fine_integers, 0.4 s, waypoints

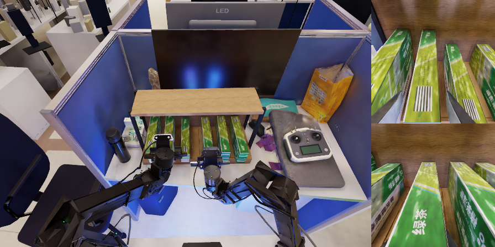R 395 -52 115, 100 -1 -10, -1 -100 2, 33. L 380 129 193, 95 -1 -32, -1 -100 2, 53. Camera -84 36 849, 66 1 -75, -1 -100 -3
39542,-5249,11533,23141,88,21017,3350,37973,12852,19304,25375,42,18207,5345

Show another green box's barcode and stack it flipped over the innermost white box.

39423,-5166,12567,23123,66,21180,2440,36588,12931,20029,25751,-106,17887,5436
